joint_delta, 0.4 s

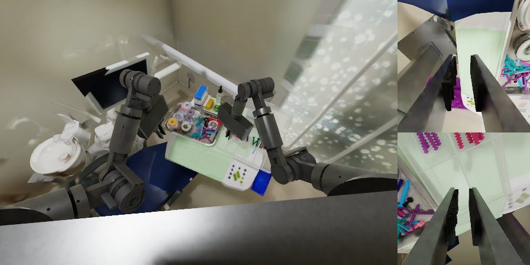R joints 129 -95 -89 -77 -9 119 72, 491 -185 76, -3 5 -100, -83 -55 0, 11. L joints 44 117 -82 -75 11 128 -97, 479 132 159, -9 -15 -98, 86 -50 0, 14. Torso joints 361. Base. Head -5 58. Camera 64 -6 816, 53 -4 -85, -8 -100 -1

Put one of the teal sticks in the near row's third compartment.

R592411519731446364672499 L500500500500500500500499 B500500500 E501499
